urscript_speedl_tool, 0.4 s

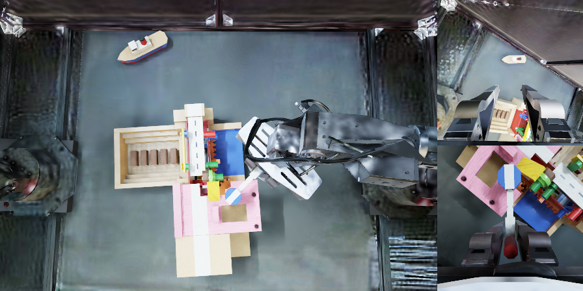R 80 498 13, -14 98 -15, -70 1 72, 13. L -358 304 199, 25 86 44, 82 -43 38, 32. Camera 699, 0 99 12, 100 0 0

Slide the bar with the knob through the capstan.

speedl(in_tool([0.007, 0.003, 0.002, 0.00, 0.00, 0.00]), a=5) # right
rq_move(255) # right
speedl(in_tool([0.000, 0.000, 0.000, 0.00, 0.00, 0.00]), a=5) # left
rq_move(120) # left
